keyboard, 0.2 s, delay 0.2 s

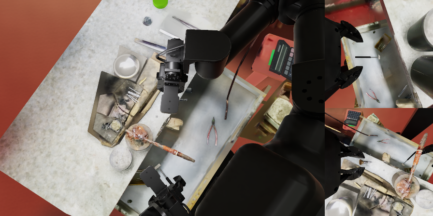R 28 813 236, -1 100 -3, -99 -1 11, 35. L 11 939 -112, -9 99 10, 77 0 63, 90. Camera 875, 0 98 20, 100 0 0

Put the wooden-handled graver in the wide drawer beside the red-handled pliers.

R> f13 s1 x1 L> x1
